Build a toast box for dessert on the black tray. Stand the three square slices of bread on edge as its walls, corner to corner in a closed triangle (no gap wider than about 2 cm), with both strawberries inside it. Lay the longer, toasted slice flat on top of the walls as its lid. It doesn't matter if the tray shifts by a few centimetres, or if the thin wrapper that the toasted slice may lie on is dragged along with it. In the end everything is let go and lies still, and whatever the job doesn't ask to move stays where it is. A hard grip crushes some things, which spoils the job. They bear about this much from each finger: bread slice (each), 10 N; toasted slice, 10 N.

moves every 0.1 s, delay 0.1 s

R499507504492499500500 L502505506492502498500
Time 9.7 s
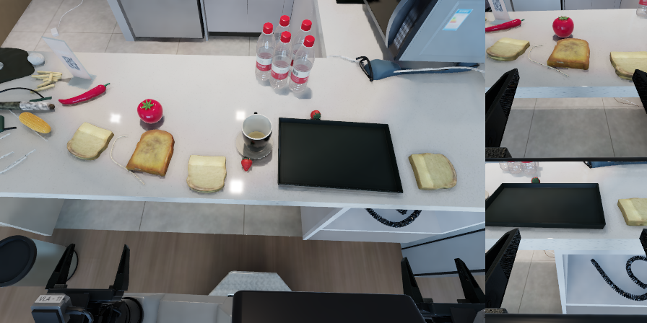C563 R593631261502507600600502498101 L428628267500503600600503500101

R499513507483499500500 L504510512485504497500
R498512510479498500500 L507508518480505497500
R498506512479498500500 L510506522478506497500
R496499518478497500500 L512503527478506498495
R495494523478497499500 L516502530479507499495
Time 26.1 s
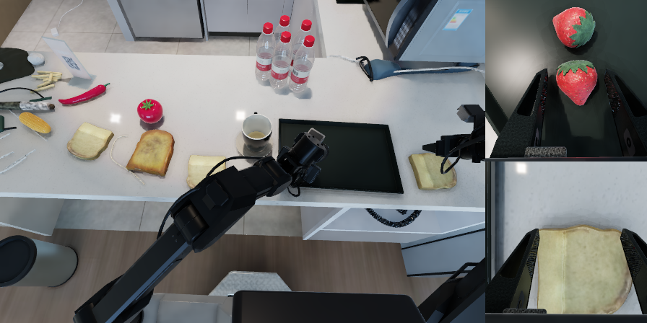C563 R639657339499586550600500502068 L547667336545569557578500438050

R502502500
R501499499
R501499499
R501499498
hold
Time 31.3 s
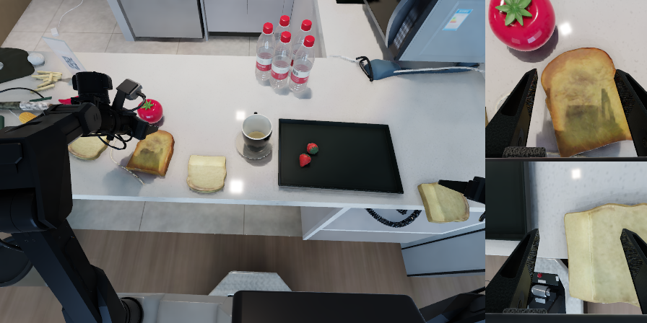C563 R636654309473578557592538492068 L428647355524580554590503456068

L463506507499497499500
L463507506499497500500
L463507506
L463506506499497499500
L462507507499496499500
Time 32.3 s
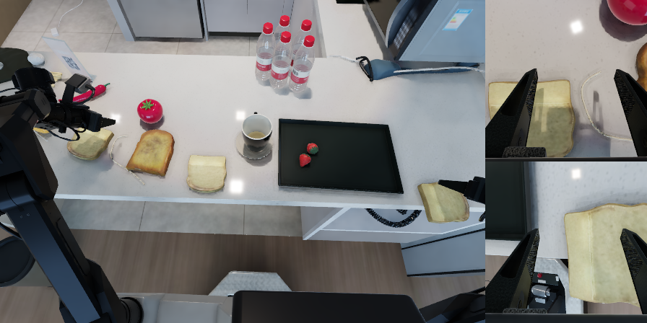C563 R636654309473578557592538492068 L396651362521580556593502463068

L481506503
L480506504500499500500
L484506502
L489508501499498499500
L492508501
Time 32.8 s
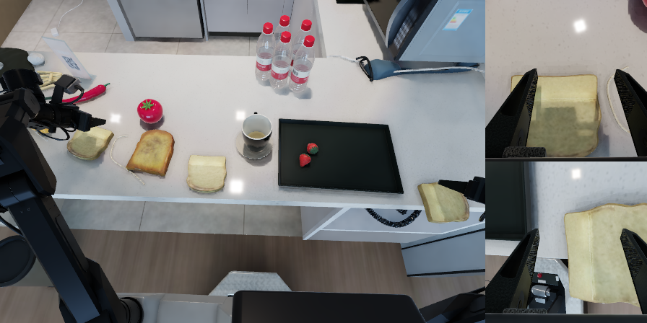C563 R636654309473578557592538492068 L388653363520580556593502464068

L492509500
L492508500
L493507500
L493506501
L493506501500499499500
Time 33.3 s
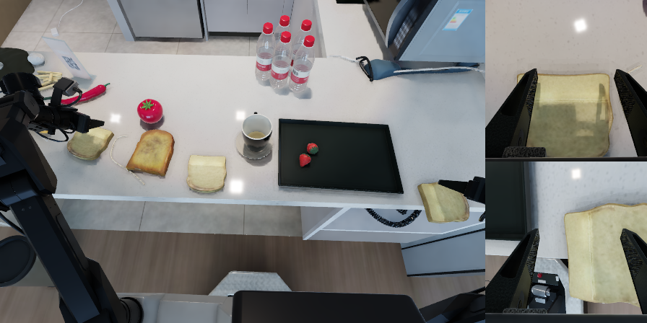C563 R636654309473578557592538492068 L385656364520580556593501465068

L495505500
L497503499
hold
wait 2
R496496490501503507495 L502505507
R493491479502505515495 L505510514
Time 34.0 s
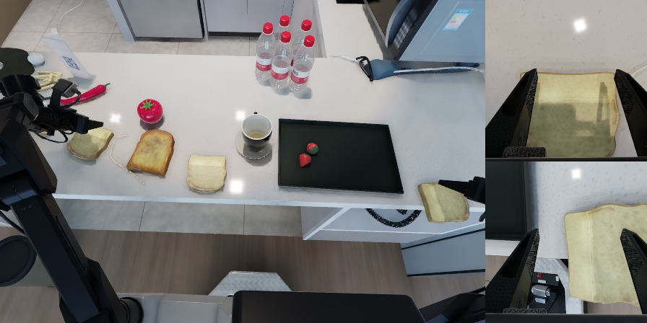C563 R635653309471576558591541492067 L383657365520580556594500465068

R493492469501506518494 L506517514
R494494467501506518494 L508521512
R496498467501507518494 L505522506
R499501466501507518494 L503521503
R504506467501507519494 L501517496
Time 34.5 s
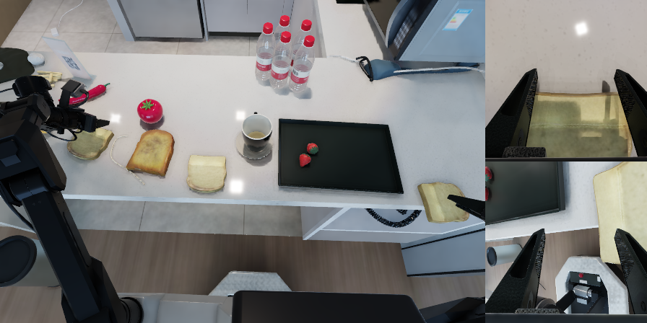C563 R632649296456563564575565488057 L385664369521580557594501465068

R507511468500507520494 L500513492
R511516471500507520494 L499506485499502501500
R515517475501508520494 L498498482500505501500
R518522483501508521494 L495495473499507501500
R519526489501507521494 L492496467498509501500
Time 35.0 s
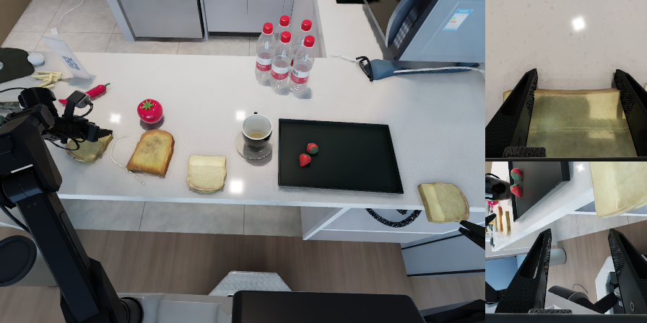C563 R635654282446544571550586485046 L385669364523581555592501460068

R518528498501506519495 L491497463498509501500
R517527503501506518500 L489497462498509501500
R511518504501503512500 L492497472498506500500
R507516507501503512500 L491498473497506500500
R505515513502505514500 L490499468498510501500
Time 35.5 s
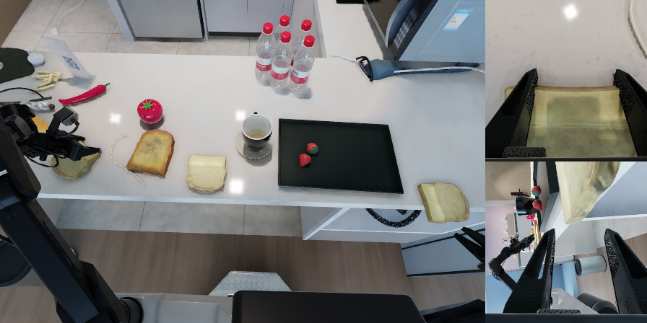C563 R643665282443524578521597485041 L381669347531583547583501444068

R503515510501503512500 L491498474498507500500
R493510511500500506500 L487498474498506501500
R489503515 L486499470498510502500
R489499513 L489499476498506500500
R488499514 L485500476498505500500
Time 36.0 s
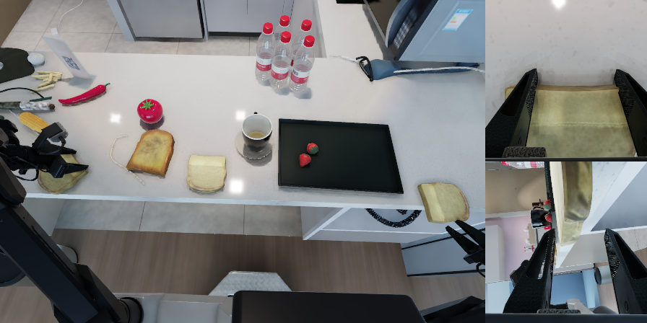C563 R642669288444517581510598486041 L376668335536585540573501432068

R487500517 L485501473498509501500
R484500519 L485501475498508501500
R482499520 L486502480498505501500
R488496512501499499495 L492502489499503500500
R494493505501498499495 L496502494
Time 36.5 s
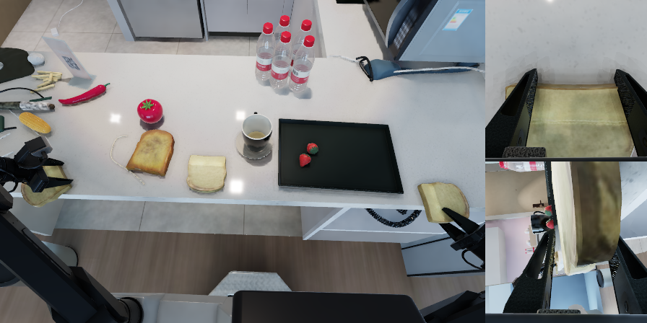C563 R636669296443517581509598485040 L369668325539586534564501423068

R499495501500499500494 L501491499
R500495500500500500495 L505479502
R500495500500500499494 L503476504500493498500
R500495500500500500495 L501477503501485496500
R500496500500500500494 L500479500502483494500
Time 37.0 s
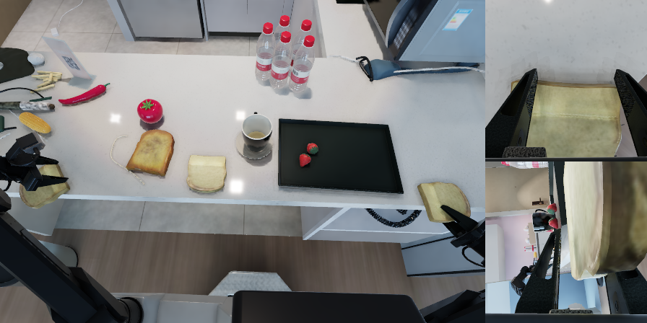C563 R635666297443517580510598486029 L370662325539584537571497430068

R500496500500500500494 L500479496501483494500
R500496500500500500494 L497480494501483494500
R500495500500500500494 L497480493502484493500
R500497500500500500494 L496481491502484493500
R500498500500500500494 L495482490502483493500
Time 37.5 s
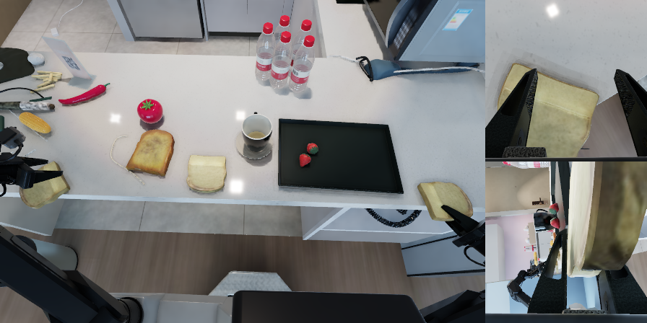C563 R635665297443517580510598486019 L369655323538579548587487452068

R500499500500500500494 L495483489503483492500
R500499500500500500494 L495483488503484492500
R500499500500500500495 L495487487502485492500
R500499500 L495490488502488494500
R500499500 L496493489501490495500
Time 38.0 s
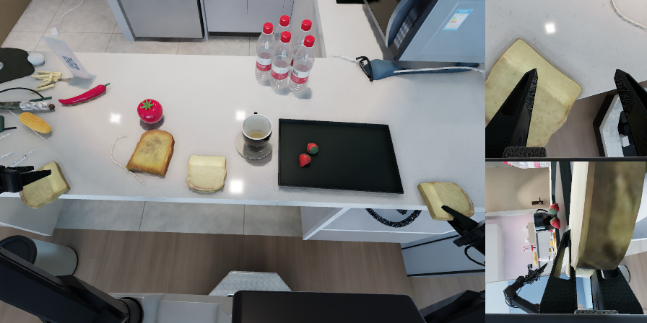C563 R635664297443517580511598486010 L366649318534572561594474477068

L498495493501494497500
L499496495501496497500
L498497494501494496500
L497497493501493496500
L497497492501493496500
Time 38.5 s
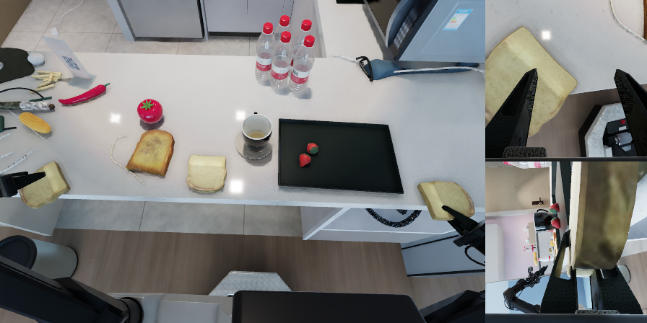C563 R635664297443517580510598486010 L365647314532568566594466489068

L498497494501494497500
L499498496501497499500
L500498498
L500498499
hold
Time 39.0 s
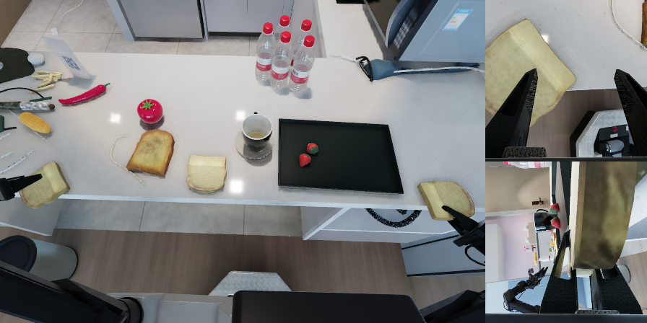C563 R635664297443517580510598486010 L364647312531566568593464494068

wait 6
R497485501501498493500 L499495495501494495500
R493471503503496486500 L497490491502488490500
R496475503504497487500 L497492492501491493500
R486482508504496487500 L496497490501492494495
R477485512504495486500 L495501487502489490495
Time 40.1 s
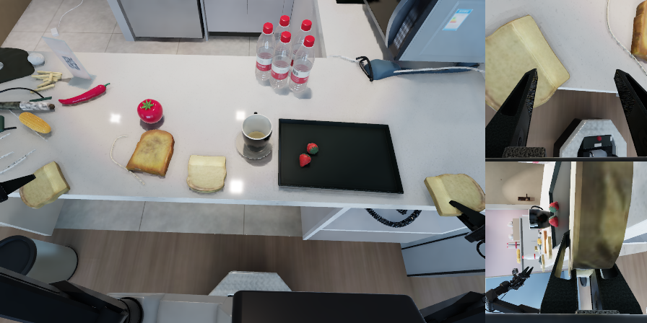C563 R634656298444523579524596489010 L363644310529562573589455503067

R480484510504495487500 L495503488501492493494
R480487510504496487500 L495506488501491493494
R477491512504496486500 L495508487503489489494
R468488515506494483500 L495512484503487486494
R467489516506494482500 L494513484502487486494
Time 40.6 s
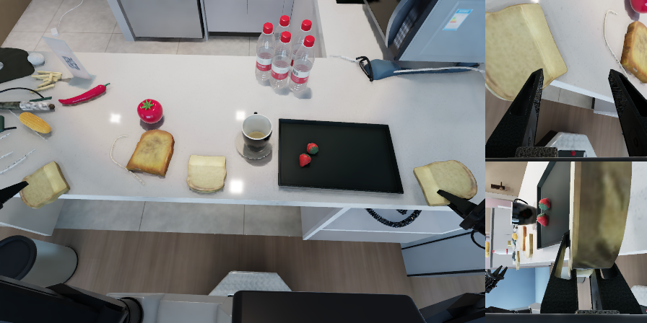C563 R623649305446533577548587496010 L360646303525553581576438518056

R467493516505494483500 L496516485502488486494
R467494516505494484500 L496517486503488485494
R467495516505494483500 L496520487503488485494
R466495516505494483500 L496521488503489485494
R466495517505494484500 L497522490503489484500
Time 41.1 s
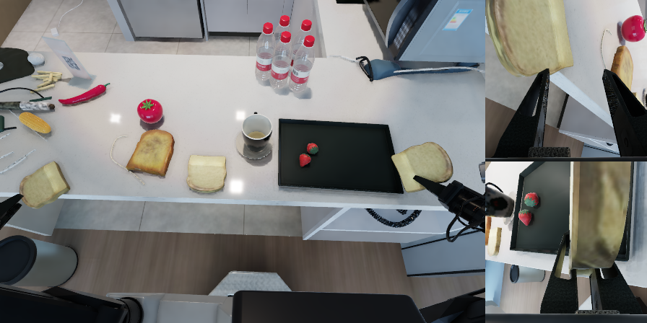C563 R610647313451543576570571505010 L358652297520544588557422527046

R466496517505494485500 L497523491503489484500
R467497517505494485500 L499524492504490484500
R467498517505494485500 L499525493504491483500
R466498517505494484500 L500526494504492483500
R466498517505493484500 L500527495504492483500
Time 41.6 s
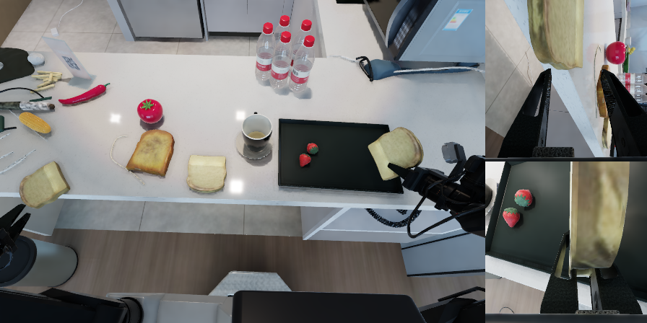C563 R595647321459552575586548514010 L356662294514533593528408528044

R466498518506493485500 L501525500503492483500
R467499519506494485500 L501522506503492482500
R466503518505494484500 L504514515502496490500
R466506518504494484500 L507509521
R466509517504494485500 L507506525
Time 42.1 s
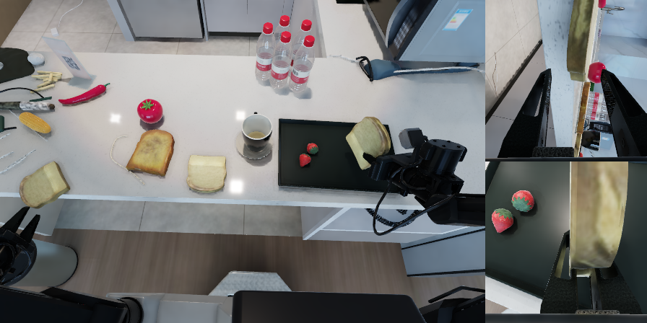C563 R581648330469557576595520524010 L355669296508525597502403525044

R467511516504494485500 L506504525
R471517509503495490500 L506504523
R475519504502497495500 L506504521
R483518500501498497500 L504504516
R490511498 L504501510500501499495
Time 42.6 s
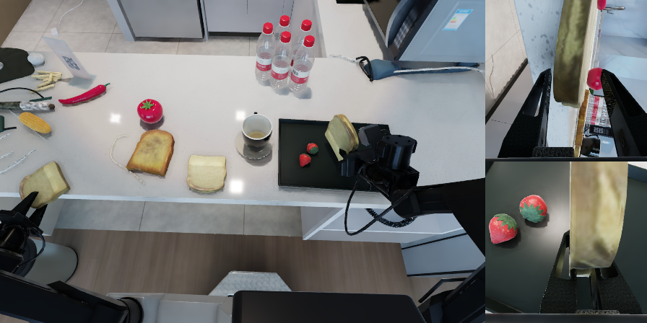C563 R569654335475558577595501530010 L357669307509525596503403525044

R496504499 L502496505500501499495
L501494502500500500494
L500493502500500500495
L500493502500500500494
L500493502500500500494
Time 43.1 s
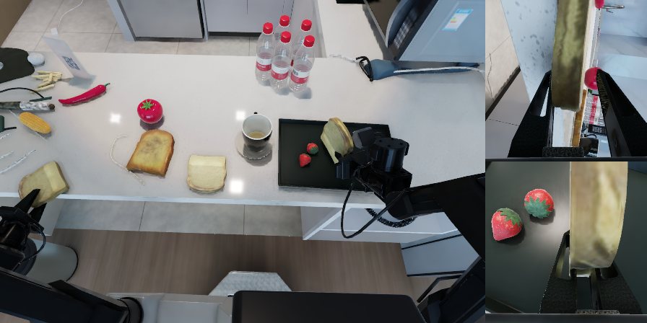C563 R567656335475559577595500531010 L357667308509525596502403525035

L501493502500500500494
L501493502500500500494
L500494502499500500494
L500494502499500500495
L500493503500500500494
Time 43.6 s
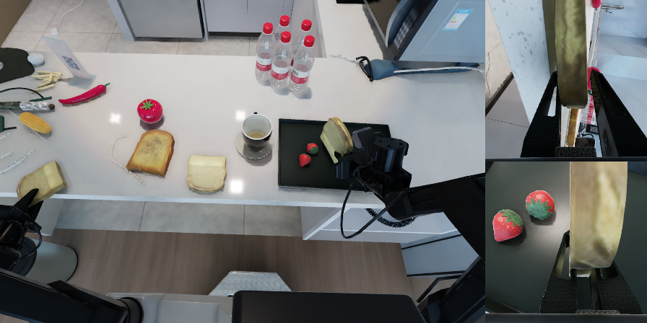C563 R567656335475558577595500531010 L358665308509525596501403525024

L500493503500500501494
L500496503500500500494
L500498502500501500494
L501499502500501500494
L500499502500500500495
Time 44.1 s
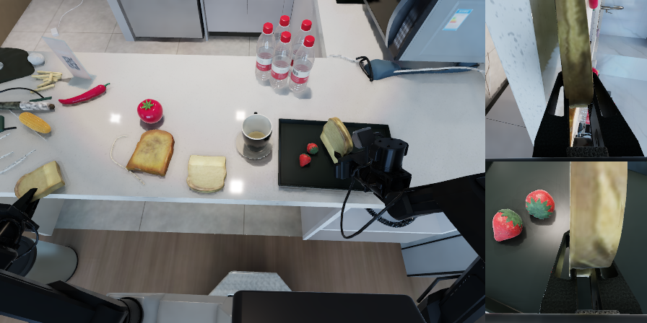C563 R567656335475558577595500531010 L357663308509525596502403525014

L501498502
L501499502
L501499502
hold
hold
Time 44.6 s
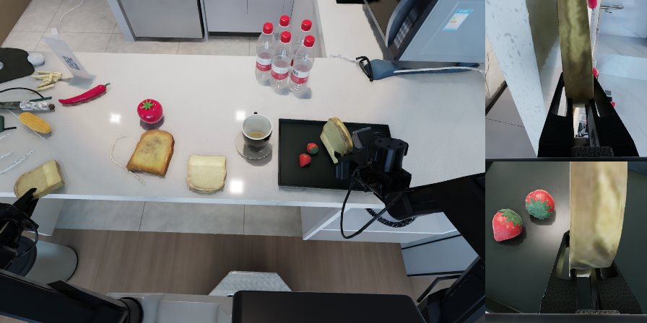C563 R567656335475558577595500531010 L357662309509525596502403525011

hold
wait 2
R498503499499501500500
R495507498
R493510497
R494510497499500500500
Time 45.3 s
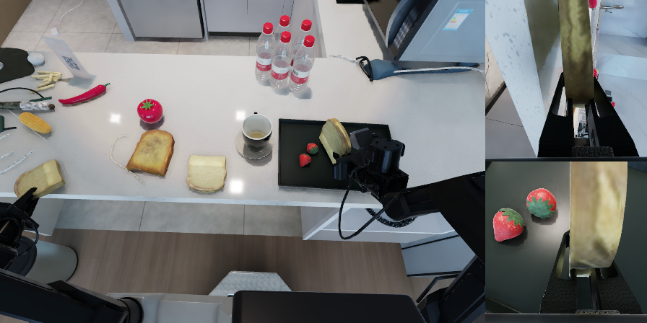C563 R566657335476559577595499530010 L358662309509525596502403525011

R496507498
R497505499
R498506499
R499505499
R499505499
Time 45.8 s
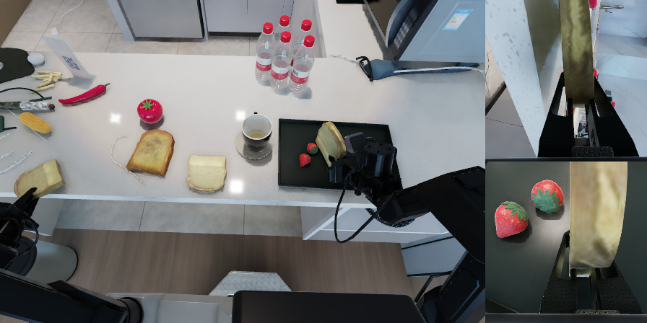C563 R564661334476559577595499531010 L358662309509525596502403525010

R500504500
R500504500
R500503500
hold
hold
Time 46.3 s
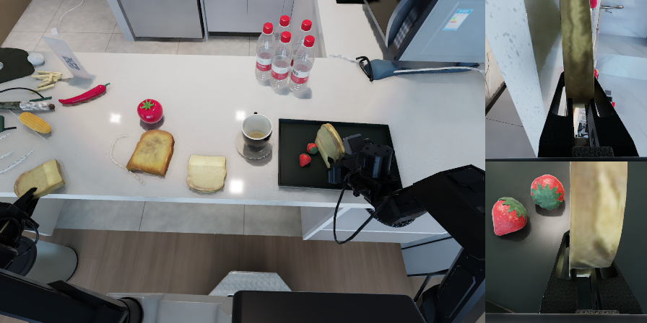C563 R564662334476559577595499531010 L358662309509525596502403525010

R500501500499501500508
R500500500499501500508
R500500500499500500505
hold
hold
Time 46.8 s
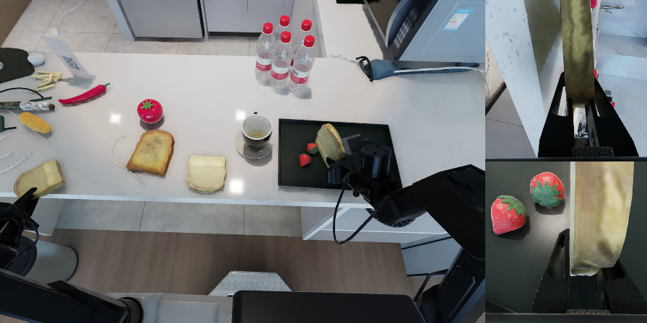C563 R564663334476560576595499530017 L358662309509525596502403525010

hold
R501500500500500500513
R502500500500500500513
R501500500500500500507
hold
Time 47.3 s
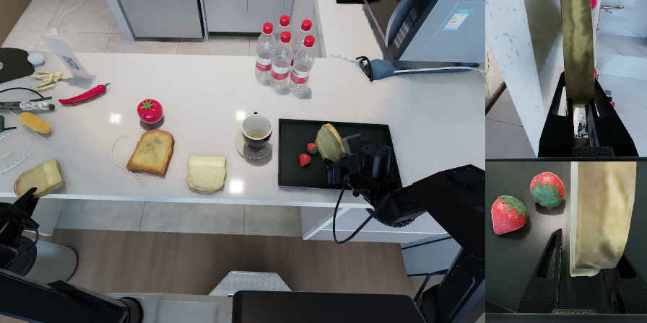C563 R564663334476560576595500530029 L358662309509525596502403525010

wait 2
R503496496 L509488501501504502500
R504492492 L518476501502507504500
R504491491 L519471502502507505500
R503490491 L525475503502507506500
R503491491 L532480504503507506500
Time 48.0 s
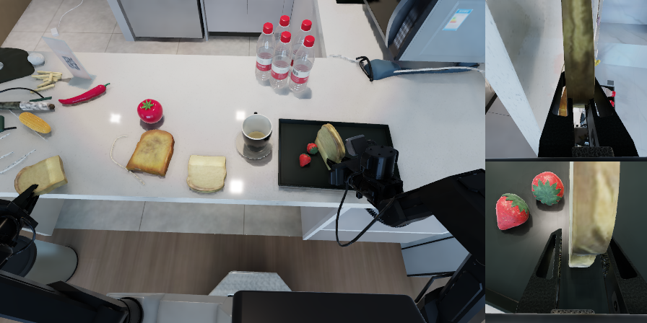C563 R565660331476560576595500530030 L363656309515524596508403523010

R503491491 L535484504502507504500
R503491491 L535486503502508504500
R504491490 L536485503503508506500
R503490491 L535486503503507505500
R506484488499498498500 L536487503503507505500
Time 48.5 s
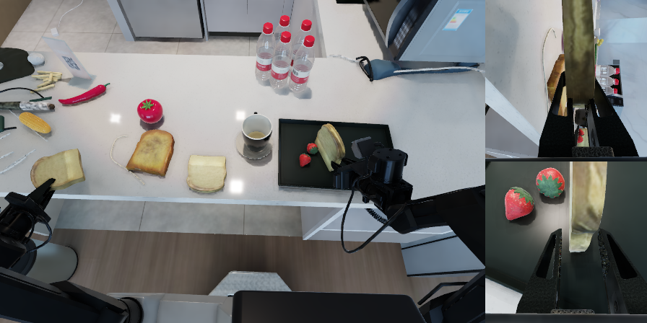C563 R566656327476560576595500530030 L380649311525522594518403518010

R508479485497497497500 L537488503502508505500
R508474487498497497500 L535489503502507505500
R510478489497494496500 L535488504503507506500
R514484488495492495500 L537489503503507506500
R516487490494493495500 L536489503503507506500
